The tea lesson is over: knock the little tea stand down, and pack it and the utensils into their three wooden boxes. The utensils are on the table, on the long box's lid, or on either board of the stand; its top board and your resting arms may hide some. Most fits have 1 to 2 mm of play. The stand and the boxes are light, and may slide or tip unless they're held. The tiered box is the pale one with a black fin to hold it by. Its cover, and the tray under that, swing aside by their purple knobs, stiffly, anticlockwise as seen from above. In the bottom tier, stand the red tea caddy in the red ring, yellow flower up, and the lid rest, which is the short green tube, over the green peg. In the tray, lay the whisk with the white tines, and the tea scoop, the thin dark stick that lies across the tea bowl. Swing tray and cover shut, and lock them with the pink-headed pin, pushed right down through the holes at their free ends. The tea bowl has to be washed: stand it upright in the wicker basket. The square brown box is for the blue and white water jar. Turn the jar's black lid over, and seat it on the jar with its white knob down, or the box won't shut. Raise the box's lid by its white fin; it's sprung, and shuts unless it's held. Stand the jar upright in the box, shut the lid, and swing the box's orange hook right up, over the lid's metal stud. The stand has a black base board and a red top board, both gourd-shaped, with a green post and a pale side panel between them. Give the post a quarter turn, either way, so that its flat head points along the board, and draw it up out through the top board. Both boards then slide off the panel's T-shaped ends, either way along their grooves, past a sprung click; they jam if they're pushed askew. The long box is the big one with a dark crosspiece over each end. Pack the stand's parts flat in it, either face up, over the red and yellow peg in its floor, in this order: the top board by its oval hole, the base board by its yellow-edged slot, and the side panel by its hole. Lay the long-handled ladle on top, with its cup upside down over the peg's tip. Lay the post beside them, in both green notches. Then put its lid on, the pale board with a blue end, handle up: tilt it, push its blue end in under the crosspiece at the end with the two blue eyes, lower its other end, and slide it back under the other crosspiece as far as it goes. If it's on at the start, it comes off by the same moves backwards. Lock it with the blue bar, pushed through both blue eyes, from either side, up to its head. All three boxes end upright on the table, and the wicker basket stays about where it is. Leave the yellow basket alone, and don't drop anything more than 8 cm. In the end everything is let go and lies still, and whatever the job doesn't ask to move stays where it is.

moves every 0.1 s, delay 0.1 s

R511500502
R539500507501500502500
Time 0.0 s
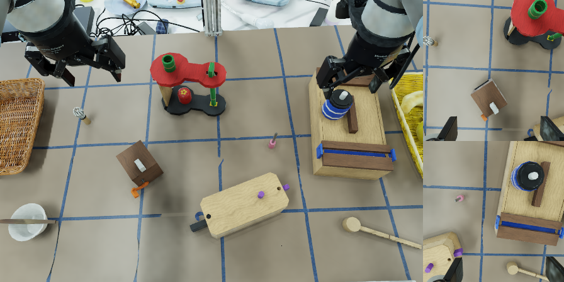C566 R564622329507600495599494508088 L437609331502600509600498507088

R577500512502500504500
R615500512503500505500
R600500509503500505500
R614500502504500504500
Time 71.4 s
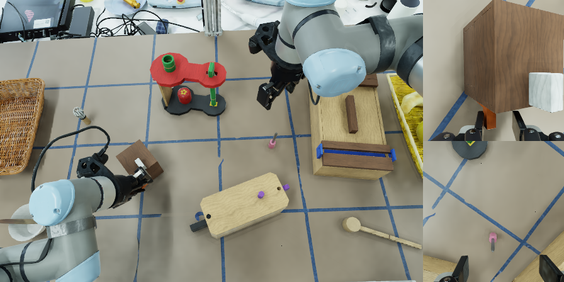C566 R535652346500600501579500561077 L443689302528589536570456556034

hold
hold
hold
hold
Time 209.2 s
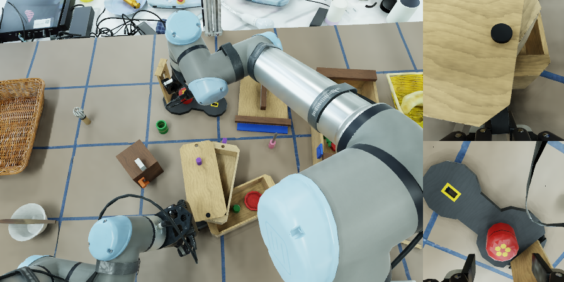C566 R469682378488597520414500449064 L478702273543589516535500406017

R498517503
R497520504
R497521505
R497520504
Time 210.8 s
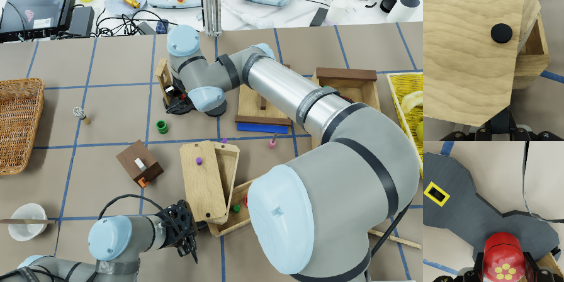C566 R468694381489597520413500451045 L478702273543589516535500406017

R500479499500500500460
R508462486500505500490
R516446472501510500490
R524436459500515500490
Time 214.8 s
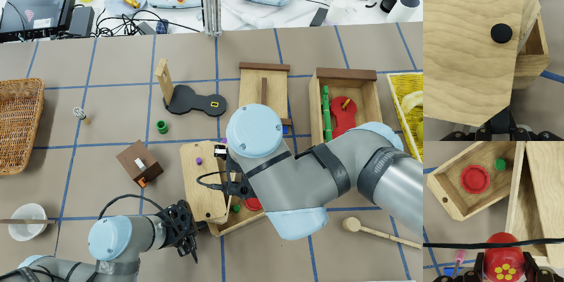C566 R513665307502597522401500511045 L478702273543589516535500406017

R528548449
R518531466
R511518480
R505509490
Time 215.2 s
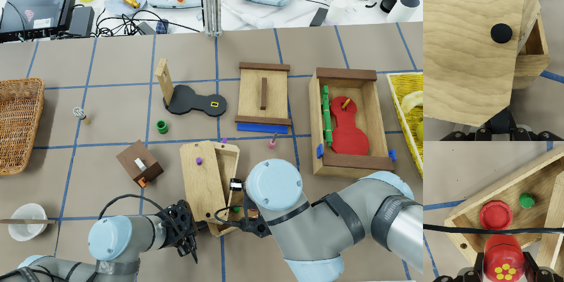C566 R520678294502597522401500511045 L478702273543589516535500406017

R502504496
R501502499
hold
hold
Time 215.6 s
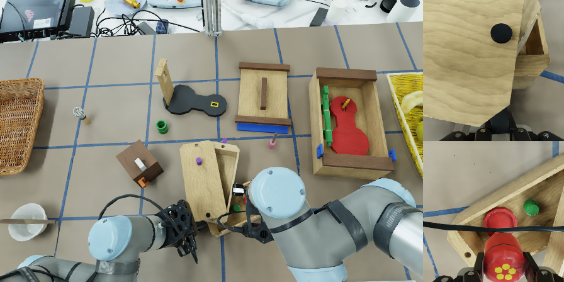C566 R521679292502597523401500511045 L478702273543589516535500406017

hold
R500504500
R499508500501501500490
R499512499502501499490
R499512499
R500513499
R500514499
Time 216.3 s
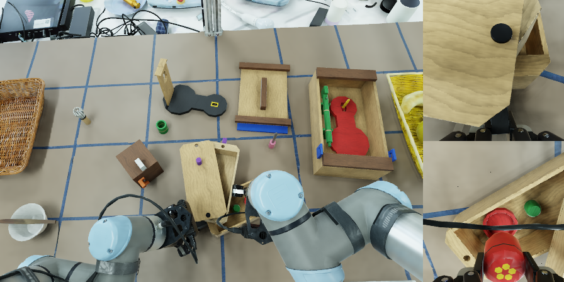C566 R521682292503597524401500512045 L478702273543589516535500406017

R500515500
R500516500
R500516500
R500516500
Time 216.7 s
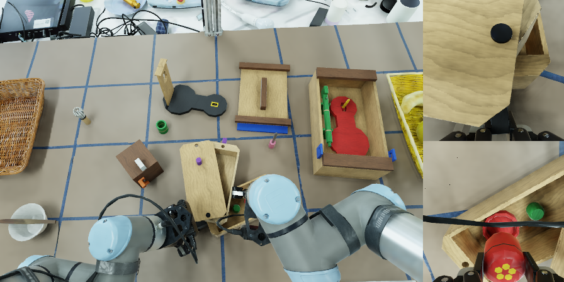C566 R521685292503597524401500512045 L478702273543589516535500406017

R500515500
R500512500
R500511500
R500510500
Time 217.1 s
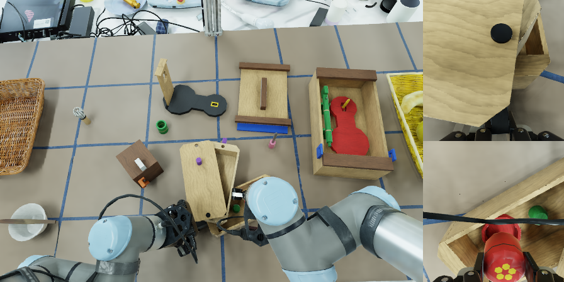C566 R521688292503597524401500512045 L478702273543589516535500406017

R500510500
R500510500
R500509500
R500508500
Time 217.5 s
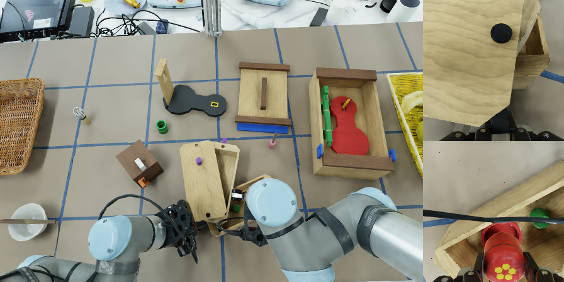C566 R521691292503597524401500512045 L478702273543589516535500406017

R500508500
R500507500
R500507500
R500506500
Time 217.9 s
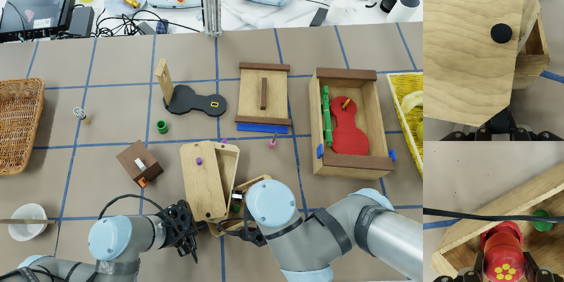C566 R521692292503597524401500512045 L478702273543589516535500406017

R500505500
R500505500
R500505500
R500505500
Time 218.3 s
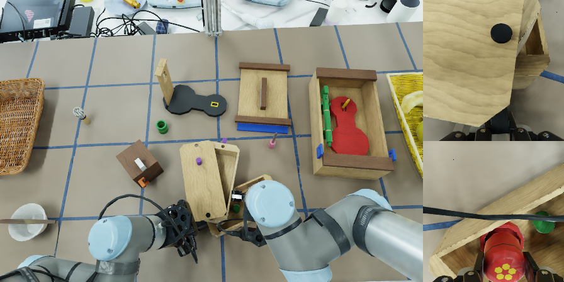C566 R521694292503597524401500512045 L478702273543589516535500406017

R500505500
R500505500
R500505499
R500505499
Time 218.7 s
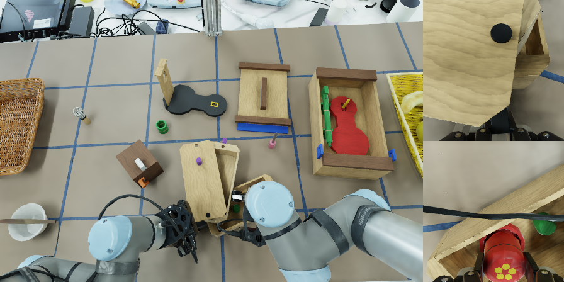C566 R521695292503597524401500512045 L478702273543589516535500406017

R500505499
R500504500
R500503500
hold
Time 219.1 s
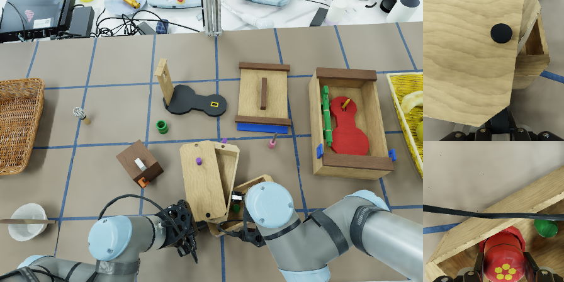C566 R521696292503597524401500512045 L478702273543589516535500406017

hold
hold
R500500500
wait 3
R500500500500500500514
R500500500500500500509
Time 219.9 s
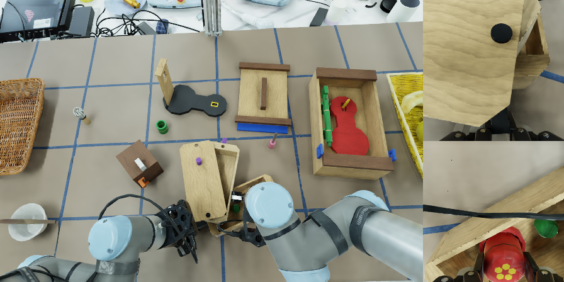C566 R521696292503597524401500512045 L478702273543589516535500406017

R500500500500500500509
R500500500500500500509
R500491498500500500506
R499481495
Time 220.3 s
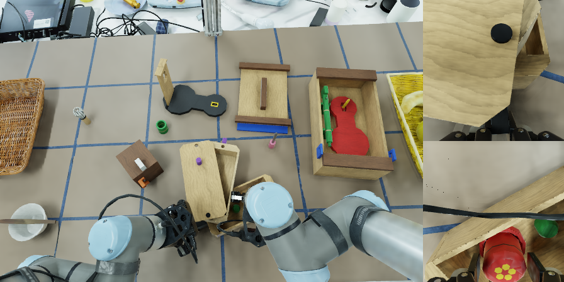C566 R521696292503597524401500512054 L478702273543589516535500406017

R499472493
R498465492
R499454493
R499446495
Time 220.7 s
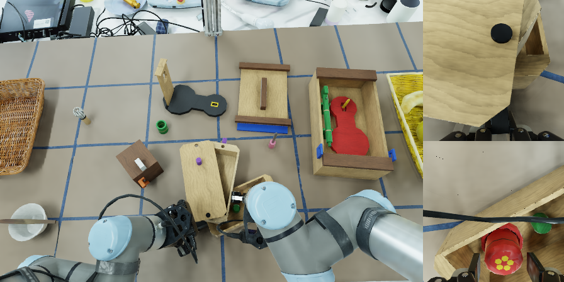C566 R521690291503597524401500512054 L478702273543589516535500406017

R499439497
R500434498
R500432499
R500430499
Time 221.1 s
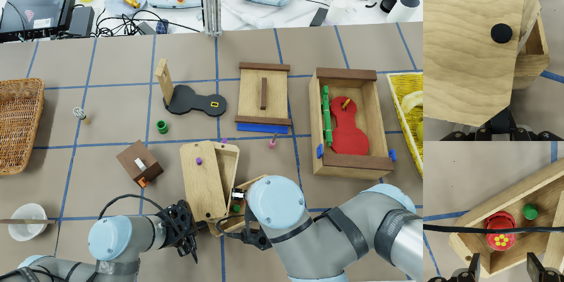C566 R521677290503597524401500512054 L478702273543589516535500406017

R500447499
R500463500
R500479500
R500489500
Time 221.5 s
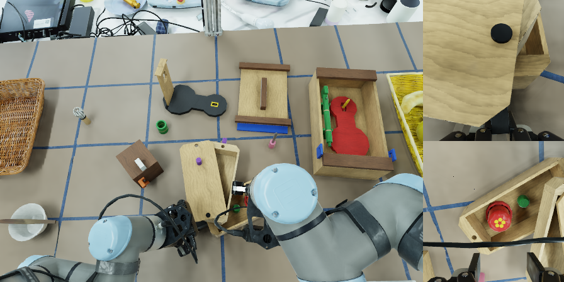C566 R521663289503597524401500512054 L478702273543589516535500406017

R500494500
R500497500
R499498501
hold
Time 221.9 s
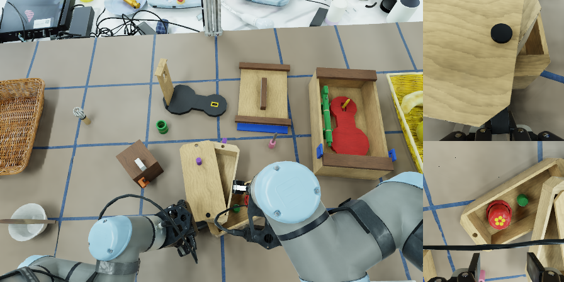C566 R521661289503597524401500512054 L478702273543589516535500406017

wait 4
R498499502500501500500
R491497509499504502500
R481495520498508504500
R469494533496514507500
R455494546495519510500
R443495558493525512500
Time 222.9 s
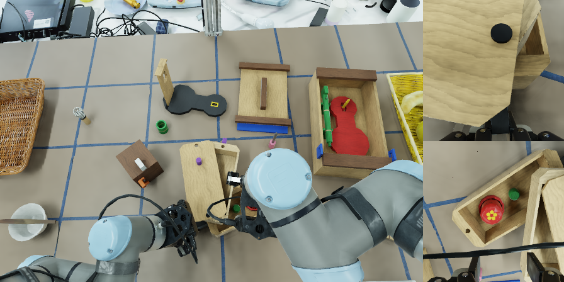C566 R517660294502597523402497518054 L478702273543589516535500406017

R432498569491529513500
R423504578489533514500
R416511583488537515500
R412519586486539515500
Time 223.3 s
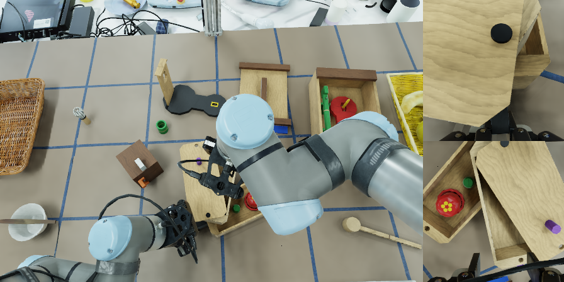C566 R501659310496599516409489541054 L478702273543589516535500406017

R410528587485541514500
R411536584484541513500
R414543580483540512500
R419548573483539511500
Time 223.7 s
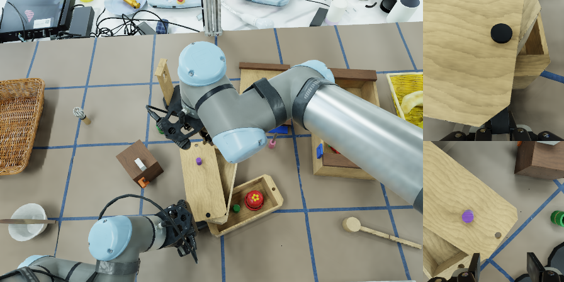C566 R479665330488599507430486570054 L478702273543589516535500406017

R426551564483536509500
R435551555484533508500
R445547545486528506500
R456541535489523505500
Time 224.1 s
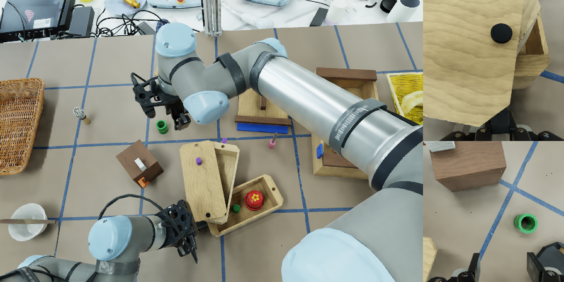C566 R461676347481598498455493589054 L478702273543589516535500406017

R468531524492517503500
R480520515494511502500
R488512508497506501500
R494506504498503501500
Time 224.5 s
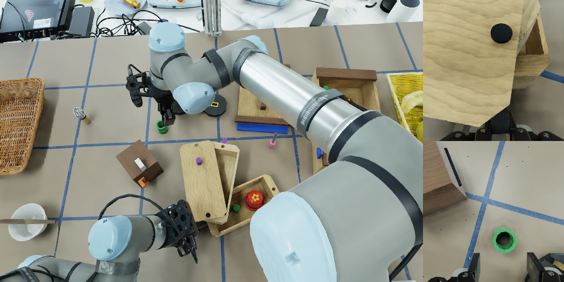C566 R452684354477597494470499595054 L478702273543589516535500406017

R497503501
R499502500
hold
hold
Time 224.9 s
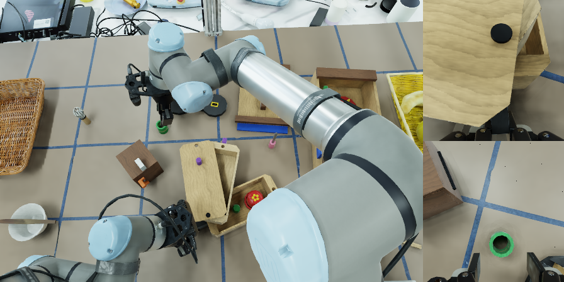C566 R451685354477597494472500596054 L478702273543589516535500406017

hold
R499506500
R498511500
R497515499
R496518499
R495520498
R494522497
